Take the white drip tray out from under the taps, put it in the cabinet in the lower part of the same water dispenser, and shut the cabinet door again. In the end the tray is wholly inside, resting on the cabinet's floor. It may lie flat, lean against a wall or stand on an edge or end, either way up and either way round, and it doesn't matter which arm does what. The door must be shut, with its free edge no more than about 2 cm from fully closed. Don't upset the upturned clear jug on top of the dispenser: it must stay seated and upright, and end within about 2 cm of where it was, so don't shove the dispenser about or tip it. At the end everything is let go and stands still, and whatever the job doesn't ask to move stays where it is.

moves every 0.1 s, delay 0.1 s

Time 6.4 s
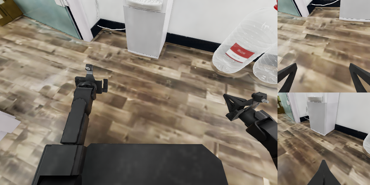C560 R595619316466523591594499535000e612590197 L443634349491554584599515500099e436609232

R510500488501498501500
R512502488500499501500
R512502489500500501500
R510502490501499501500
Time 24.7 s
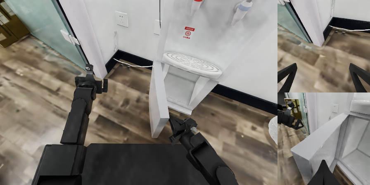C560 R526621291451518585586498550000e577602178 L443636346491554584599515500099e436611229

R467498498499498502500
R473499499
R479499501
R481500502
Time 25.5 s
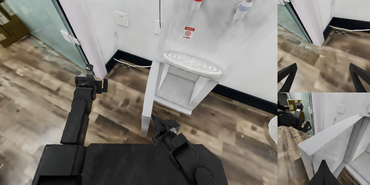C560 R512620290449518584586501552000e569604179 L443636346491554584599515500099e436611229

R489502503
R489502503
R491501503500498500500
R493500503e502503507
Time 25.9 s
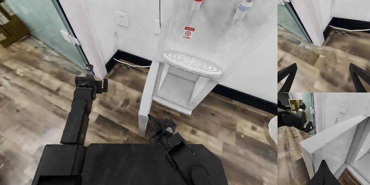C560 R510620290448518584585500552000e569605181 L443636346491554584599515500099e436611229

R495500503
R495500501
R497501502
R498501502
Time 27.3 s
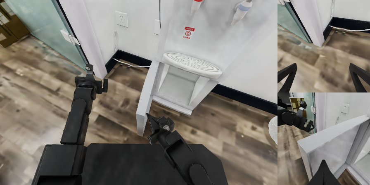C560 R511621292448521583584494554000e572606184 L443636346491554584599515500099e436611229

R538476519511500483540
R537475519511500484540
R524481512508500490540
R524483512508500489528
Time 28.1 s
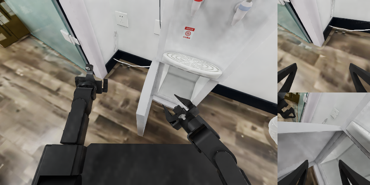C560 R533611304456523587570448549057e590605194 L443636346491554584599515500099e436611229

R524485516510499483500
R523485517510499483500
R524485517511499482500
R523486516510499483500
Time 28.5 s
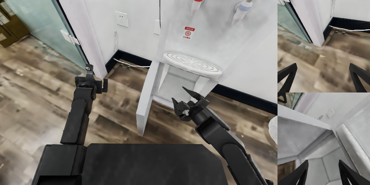C560 R541609310461523589556429543057e598603200 L443636346491554584599515500099e436611229

R522488516509499483500
R522488516510499483500
R521490515509499484500
R514496509505500489500
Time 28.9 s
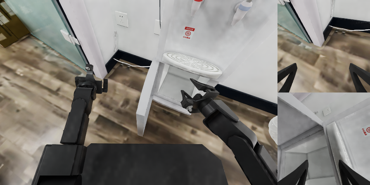C560 R550604317465520592534412532057e606600206 L443636346491554584599515500099e436611229

R512498508504500491500
R511498507504499491500
R512498508504499490500
R511497507503500492500
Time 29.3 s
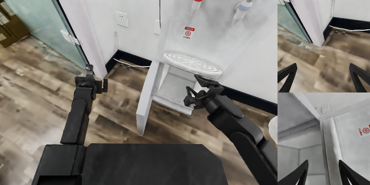C560 R555603320468519593523406527057e609598209 L443636346491554584599515500099e436611229

R505499504502500496500
R505500503502499495500
R506500503502499494500e510494506
R508499505502500494500
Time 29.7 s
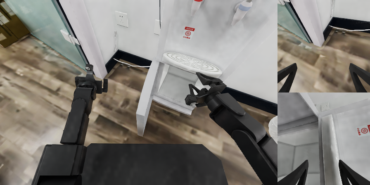C560 R556602321468518593517405525057e612597211 L443636346491554584599515500099e436611229

R508498505502500494500
R506499503502500495500
R504500501501499497500
R502502500
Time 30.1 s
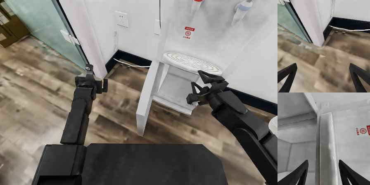C560 R558602323469518593512403522057e614595212 L443636346491554584599515500099e436611229

R502501500
hold
hold
hold
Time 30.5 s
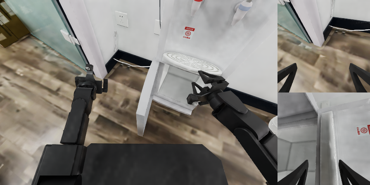C560 R558602323469518593512403522057e614595212 L443636346491554584599515500099e436611229

hold
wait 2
R501500506
R501500512
R502500517
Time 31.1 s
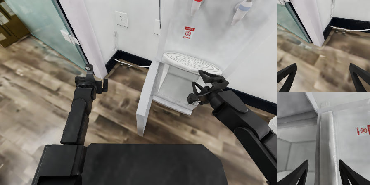C560 R559601325469517593511403521057e614595214 L443636346491554584599515500099e436611229

R501502517
R501504515
R500504513
R500503509
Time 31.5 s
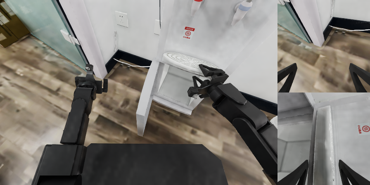C560 R561601331469517594509403521057e614595219 L443636346491554584599515500099e436611229

R499502507
R498503505
R498503506
R497502503499500502494
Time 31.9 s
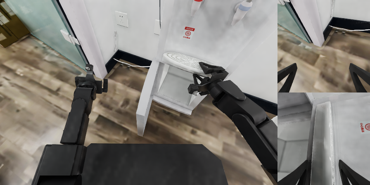C560 R561601333469517594509403521057e614595221 L443636346491554584599515500099e436611229

R496502501499500502494
R497501501500501501488
R497501501500501501488
R496500501500500502488
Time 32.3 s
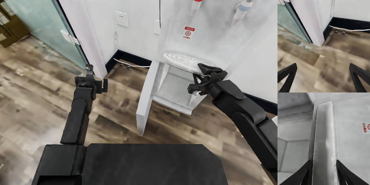C560 R561602333469519593509403522044e614595221 L444636346491554584599515500099e436611229

R496500501500500502488
R497500501500501501488
R498500501500501501488
R497500501500500502494
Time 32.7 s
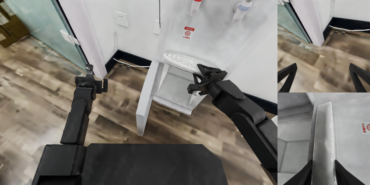C560 R561602333469518593509403522041e614595221 L443636346491554584599515500099e436611229

R497500501500500502494
R495498496500501501494
R493497490500501501504
R490495481
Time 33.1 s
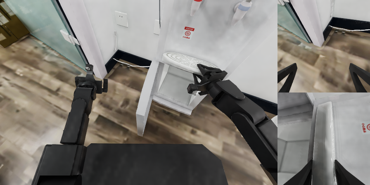C560 R561601333470519594509403522041e614595220 L443636346491554584599515500099e436611229

R489494474
R488496470500498502500
R492498479
R494495485
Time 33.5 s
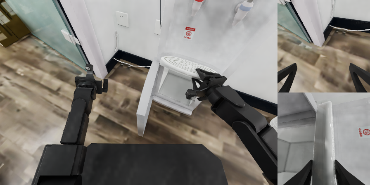C560 R556598329469519593510403523041e613592219 L442633349491554584599515500099e435608232

R495495486
R495496484
R495497486
R496496487
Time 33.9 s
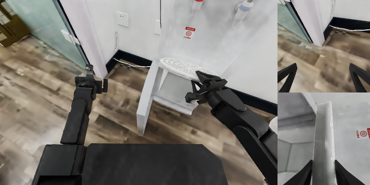C560 R555597326469519593511403523041e612592217 L442633349491554584599515500099e435608232

R496496487
R496496486
R497497489
R498496492
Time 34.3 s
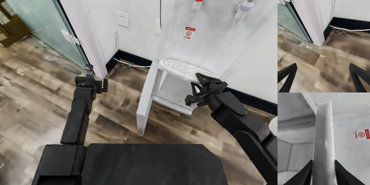C560 R554597323469519593511403523041e612592215 L442633349491554584599515500099e435608232

R499497494
R499497494
R499498494
R499498494
R500498496
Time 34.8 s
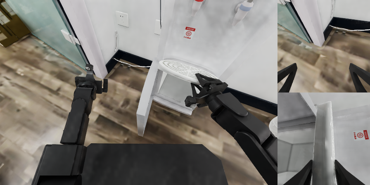C560 R553597322468519593511403523041e613592214 L442633349491554584599515500099e435608232

R501498499
hold
hold
hold
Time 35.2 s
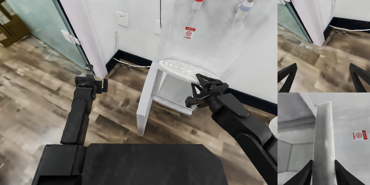C560 R554596322468518593511403523041e613592213 L442633349491554584599515500099e435608232

hold
R503504493499503501500
R506508487499506501500
R509516477497511502500
R510520472495514504500
R503515478496510505500
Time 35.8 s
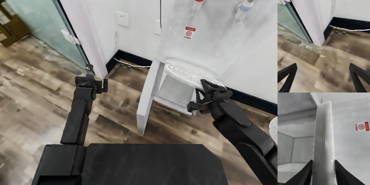C560 R559600316480520596513404523041e611591206 L442633349491554584599515500099e435608232

R500520485496511505500
R503525490496516506500
R498539493493518509500
R496552495490518508500
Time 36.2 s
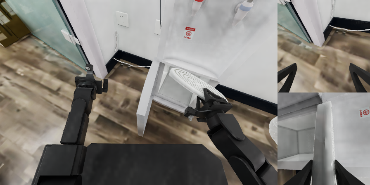C560 R561608310500524597526406523041e601595197 L442633349491554584599515500099e435608232

R495537500493511505500
R493534503494510506500
R494537506494513506500
R492536505494510506500
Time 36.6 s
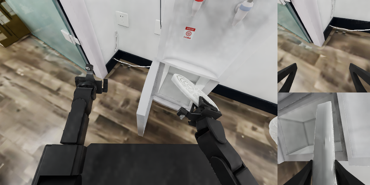C560 R561621309516532593537410525041e589601195 L442633349491554584599515500099e435608232

R492532514495509506500
R496530521496511506500
R496533525496511506500
R493533527496509506500
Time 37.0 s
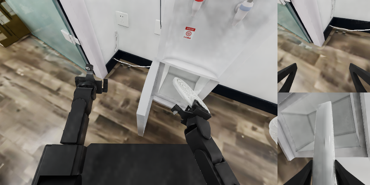C560 R561630313525537590544413523041e579605198 L442633349491554584599515500099e435608232

R497532530496507505500
R499530535496507505500
R496521526497504504500
R494521526498503504500
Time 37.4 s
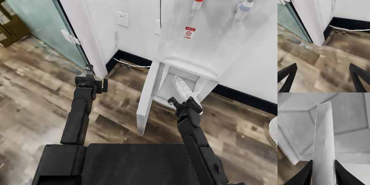C560 R561640324532542585551417522041e571609210 L442633349491554584599515500099e435608232

R496524528498504505500
R496527537497504505500e491504544
R494516528498503504500e496502534
R496518526
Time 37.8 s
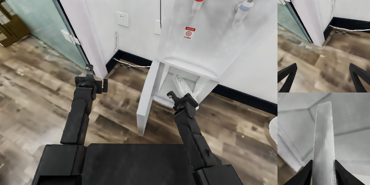C560 R563647334535544582556419520041e569610221 L442633349491554584599515500099e435608232

R496524527498500502500
R498527531497501502500
R500523534498501502500
R499525533499501503500
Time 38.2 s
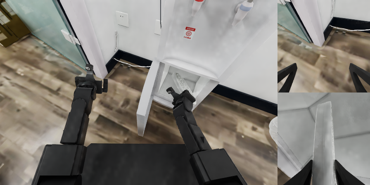C560 R565654343536545582556419520041e569610232 L442633349491554584599515500099e435608232

R498525526498501502500
R498527525497500502500
R497528527497500502500e496489545
R497523522497500502500e497490539
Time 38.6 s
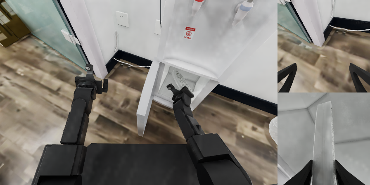C560 R568661351536545582557420519040e568608243 L442633349491554584599515500099e435608232

R495522521498498501500
R499527518
R498535517495500501500
R495523515495500501500
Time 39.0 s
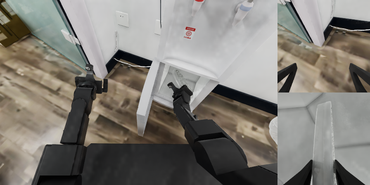C560 R572670360535543583557420518040e567602260 L442633349491554584599515500099e435608232

R492517507495500502500
R491520500496500502500e489484536
R492517500497500501500e492494524 Le499509501
R489517502496499501500
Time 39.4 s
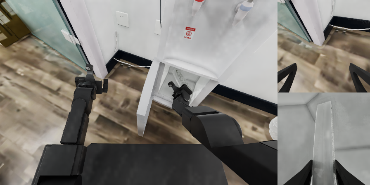C560 R573674362536546581557420520040e565596273 L442633349491555583599515500099e435608232

R489513505 L501502501
R489512505 L500503501
R491509509 L499503501
R491508509 L499503501
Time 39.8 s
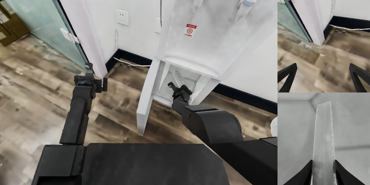C559 R569670363536546581557420520040e561590277 L439626349491555583599515501099e431604233

R491507509 L499502500
R492507508 L499502500
R492508507
R492507506 L499502501
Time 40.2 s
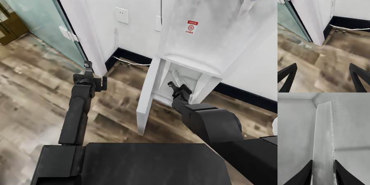C559 R573674364535547581557421521040e565594277 L443628349491555583599516501099e435608232

R494508505
R495510502
R496510502 L500498501
R496509503 L500498502
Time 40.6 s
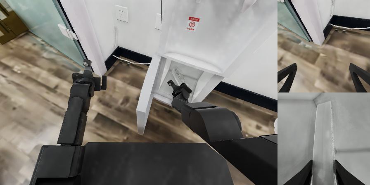C560 R571673362535546581557421520040e563594275 L441626346491555583599516500099e433609230

R496508503 L500498502
R496505502500500500520
R496503501500500500520
R495502501500500501514
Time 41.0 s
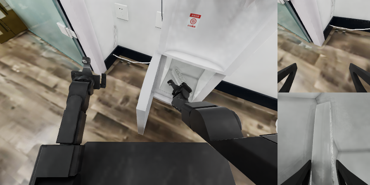C559 R570672366535546582557421521052e563593279 L440623349490555583599516501099e433608233

R495501501
R496501501
R497500501
hold
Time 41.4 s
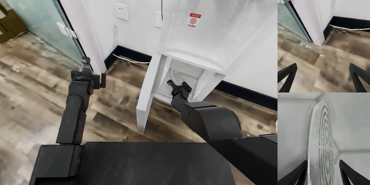C559 R569672366535547581558421521059e563594277 L440622349490555583599516501099e433608233

R496496494
R493491488
R492482476503498499500
R494476470
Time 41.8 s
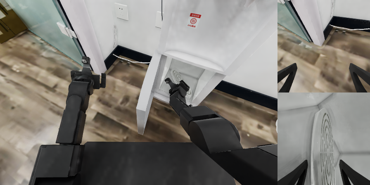C559 R563670363533550580560423523059e563600266 L440622349490555583599516501099e433608233

R499455474504499498500
R497440477505499498500
R495435472505499498500
R494438463505499499500e522509446
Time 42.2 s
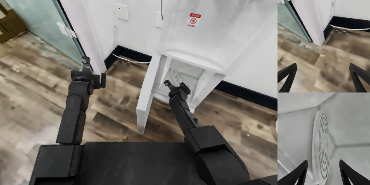C559 R561658355534550579560423523059e567607247 L440622349490555583599516501099e433608233

R496447456504499499500e521506446
R497455454503499499500
R498465460
R497471466
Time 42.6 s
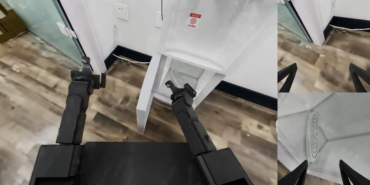C559 R557639338534548581560423521059e572610229 L440622349490555583599516501099e433608233

R502485480
R505495490
R506502495
R506503495
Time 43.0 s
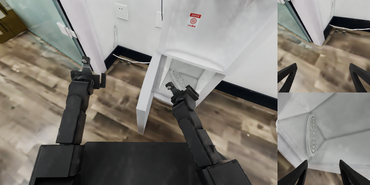C559 R556634334534547581561423520059e573610223 L440622349490555583599516501099e433608233

R506503495
R505503495
R502504496
R501502498
